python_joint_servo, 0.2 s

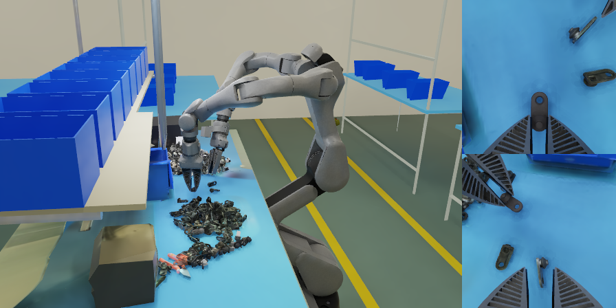R joints 27 -64 -123 -125 124 -29 -31, 435 -89 74, 23 36 -90, 41 -88 -24, 31. L joints -23 22 117 -80 -37 33 -53, 530 40 48, -3 -13 -99, -97 22 0, 17. Camera 548 1782 841, -10 -93 -34, -99 11 0
right.servo_j([0.474, -1.120, -2.139, -2.176, 2.162, -0.514, -0.535])
right.gripper.move(0.031)
left.servo_j([-0.405, 0.388, 2.050, -1.397, -0.651, 0.583, -0.921])
left.gripper.move(0.017)

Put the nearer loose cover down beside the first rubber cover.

right.servo_j([0.499, -1.152, -2.130, -2.194, 2.176, -0.543, -0.545])
right.gripper.move(0.032)
left.servo_j([-0.424, 0.403, 2.044, -1.425, -0.661, 0.597, -0.922])
left.gripper.move(0.010)
